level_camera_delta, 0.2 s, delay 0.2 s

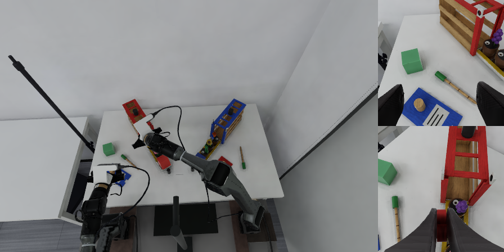R -231 812 493, -45 69 57, 78 -1 63, 8. L -362 832 343, -11 50 86, 99 6 9, 70. Camera 1032, -2 83 56, 100 2 0

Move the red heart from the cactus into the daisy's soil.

R512498538500499502492 L500500500500500500499
